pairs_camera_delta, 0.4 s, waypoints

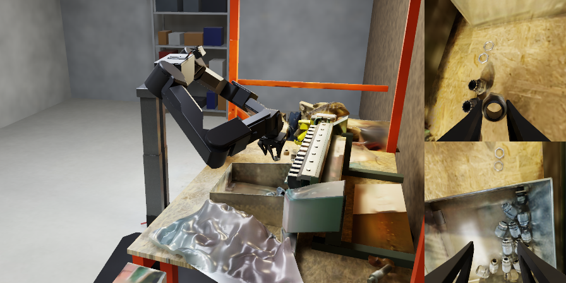R 245 50 1645, 11 85 51, 87 17 -47, 52. L 305 73 1924, 13 89 -44, -92 27 28, 28. Base. Camera 797, 0 -94 -34

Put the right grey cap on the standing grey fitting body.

R: position x=+0 y=-1 z=+1 rotation rx=+0.4 ry=-0.5 rz=-0.4 | L: position x=+8 y=+6 z=-4 grip=-28 | base forward=+0 left=+0 turn_left=+0.0
